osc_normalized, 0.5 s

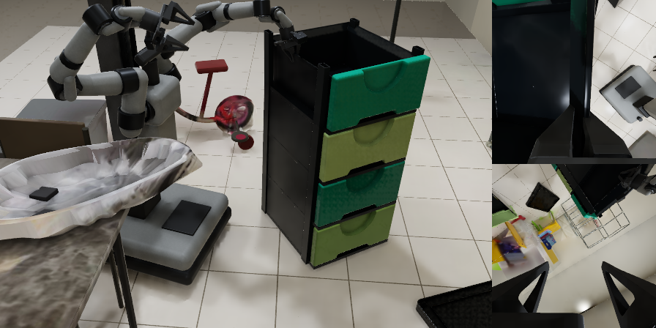R 266 -226 1106, 82 42 -40, -17 84 52, 89. L 453 280 857, 34 -13 -93, -66 -73 -14, 5. Camera 901 -1440 1589, -29 77 -56, 94 35 0

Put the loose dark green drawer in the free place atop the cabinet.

[0.000, 0.000, 0.000, 0.000, 0.000, 0.000, -0.98, -0.001, 0.011, 0.032, 0.007, -0.013, 0.005, -0.01]
